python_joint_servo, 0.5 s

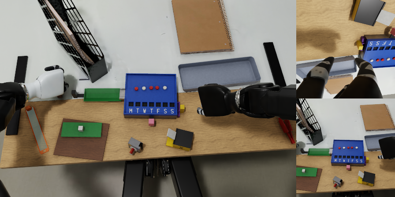R joints -103 -45 122 -10 -35 -4 2, 443 -124 124, 34 8 -94, 1 100 9, 39, tips 9 41 211, 14 94 203, -3 54 137, -25 64 135, -47 75 135. L joints -67 51 -97 49 87 -1 50, 579 364 42, 50 8 -86, 18 -98 1, 30, tips 7 50 190, 16 132 185, 25 88 133, 47 95 126, 69 106 120. Camera 119 51 891, 42 0 -91, -1 -100 0
right.servo_j([-1.790, -0.784, 2.122, -0.167, -0.608, -0.068, 0.037])
right.gripper.move(0.039)
right.move_thumb(0.009, 0.041, 0.211)
right.move_index(0.014, 0.094, 0.203)
right.move_middle(-0.003, 0.054, 0.137)
right.move_ring(-0.025, 0.064, 0.135)
right.move_little(-0.047, 0.075, 0.135)
left.servo_j([-1.170, 0.898, -1.687, 0.853, 1.521, -0.023, 0.877])
left.gripper.move(0.030)
left.move_thumb(0.007, 0.050, 0.190)
left.move_index(0.016, 0.132, 0.185)
left.move_middle(0.025, 0.088, 0.133)
left.move_ring(0.047, 0.095, 0.126)
left.move_little(0.069, 0.106, 0.120)

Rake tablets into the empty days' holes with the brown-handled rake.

right.gripper.move(0.037)
right.move_index(0.014, 0.093, 0.203)
left.servo_j([-1.138, 0.842, -1.685, 0.967, 1.520, 0.000, 0.934])
left.gripper.move(0.029)
